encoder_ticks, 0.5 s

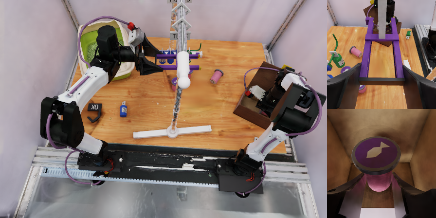R joints -25 103 68 -55 5 -87, 263 -482 56, -3 -7 -100, 89 -47 0, 39. L joints -14 82 63 18 74 1, 309 62 332, 5 -100 0, -100 -5 1, 64. Camera -193 27 921, 46 2 -89, 6 -100 1
1760,3217,2819,1425,2100,1053,39,1893,2982,2764,2252,2886,2063,64

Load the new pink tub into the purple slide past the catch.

1761,3211,2830,1401,2103,1054,56,1893,2982,2764,2252,2886,2063,48
